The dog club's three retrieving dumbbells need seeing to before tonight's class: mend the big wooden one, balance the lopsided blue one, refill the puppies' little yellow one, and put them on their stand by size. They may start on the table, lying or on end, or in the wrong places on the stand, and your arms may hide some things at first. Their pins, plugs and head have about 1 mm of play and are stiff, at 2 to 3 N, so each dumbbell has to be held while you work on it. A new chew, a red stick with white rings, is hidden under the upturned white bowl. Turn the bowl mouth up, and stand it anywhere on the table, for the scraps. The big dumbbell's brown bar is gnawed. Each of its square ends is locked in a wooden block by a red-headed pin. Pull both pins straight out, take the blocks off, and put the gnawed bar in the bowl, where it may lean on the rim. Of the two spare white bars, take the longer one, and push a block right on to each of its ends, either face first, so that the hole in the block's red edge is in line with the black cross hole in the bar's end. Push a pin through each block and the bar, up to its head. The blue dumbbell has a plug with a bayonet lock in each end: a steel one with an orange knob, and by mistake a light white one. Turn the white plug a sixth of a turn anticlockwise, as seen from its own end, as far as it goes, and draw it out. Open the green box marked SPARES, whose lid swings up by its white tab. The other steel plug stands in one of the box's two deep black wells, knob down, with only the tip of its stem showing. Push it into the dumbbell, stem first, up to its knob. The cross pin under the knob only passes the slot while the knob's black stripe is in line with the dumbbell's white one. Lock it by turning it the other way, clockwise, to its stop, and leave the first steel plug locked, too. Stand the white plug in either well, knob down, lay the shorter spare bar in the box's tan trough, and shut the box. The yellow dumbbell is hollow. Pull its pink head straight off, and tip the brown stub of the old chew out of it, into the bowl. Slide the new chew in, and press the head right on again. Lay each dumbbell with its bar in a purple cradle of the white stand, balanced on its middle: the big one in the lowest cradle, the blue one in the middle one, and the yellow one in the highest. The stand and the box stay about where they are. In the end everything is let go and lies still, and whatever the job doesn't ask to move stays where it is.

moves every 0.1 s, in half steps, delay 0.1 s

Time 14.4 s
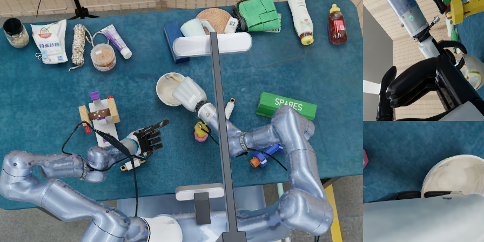C570 R508858396491598518424481562004e579776343 L492833365573483566494595531094e410754306

R500508500
R502504498
hold
hold
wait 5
R500500500500500500529 L500500500500500500460
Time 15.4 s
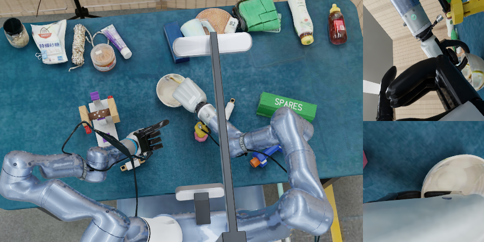C570 R508859396491598518424481562004e578777342 L492833365573483566494595531094e410754306

R500500500500500500529 L500500500500500500460
R500500500498500500516 L500500500500500500467
R500500500498500500505 L500500500500500500487
L500500500500500500495
hold
